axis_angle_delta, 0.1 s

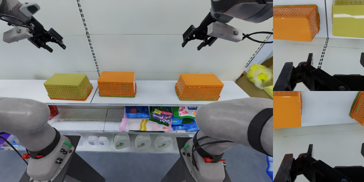R 371 -325 397, 37 25 -89, -10 97 23, 88. L 377 375 383, 34 -26 -91, 10 97 -24, 88. Camera -210 -63 643, 72 2 -69, 2 -100 -1

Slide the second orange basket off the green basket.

right position: 1.4 4.5 -0.4; rotation: 0.80 0.58 0.14 7.9
left position: 1.6 -2.5 -0.2; rotation: -0.77 0.50 -0.40 7.9
